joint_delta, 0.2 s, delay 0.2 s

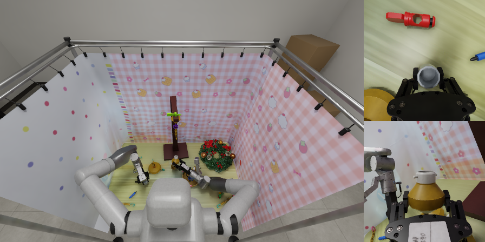R joints 61 47 -113 -100 99 -48 21, 417 6 168, 53 82 23, 79 -37 -49, 57. L joints -104 49 133 -89 -23 -38 -68, 314 243 47, -40 -25 -88, -50 87 -2, 31. Camera -113 -31 1173, 69 0 -72, 0 -100 1

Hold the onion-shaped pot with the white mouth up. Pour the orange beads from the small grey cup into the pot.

R500500500500500500500488 L516503499506500500495488
